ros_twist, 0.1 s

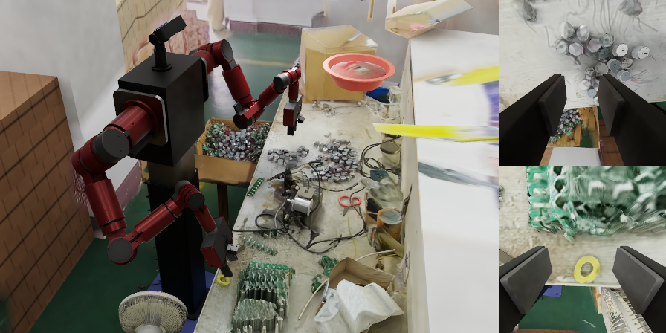R 407 -382 75, 37 6 -93, 16 -99 -1, 61. L 373 442 127, 0 3 -100, 2 -100 -3, 32. Camera 877 -1470 1276, -29 77 -56, 94 35 0

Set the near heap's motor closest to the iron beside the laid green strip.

right_twist: {linear: {x: 0.001, y: -0.010, z: 0.004}, angular: {x: 0.00, y: 0.00, z: 0.00}}
right_gripper: {position: 0.060}
left_twist: {linear: {x: 0.000, y: 0.000, z: 0.000}, angular: {x: 0.00, y: 0.00, z: 0.00}}
left_gripper: {position: 0.031}
